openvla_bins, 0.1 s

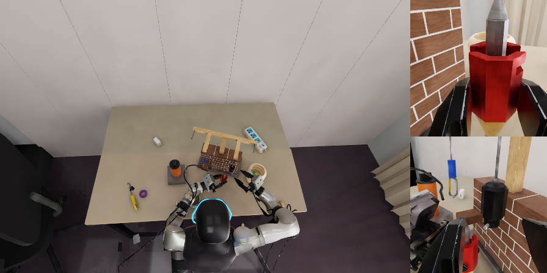R 167 191 1058, -75 -56 35, 66 -61 44, 49. L 100 227 1151, 94 -29 19, 35 79 -51, 34. Camera 1189, 3 -56 -83

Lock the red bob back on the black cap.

128 128 128 128 128 128 155 131 127 129 128 128 130 0
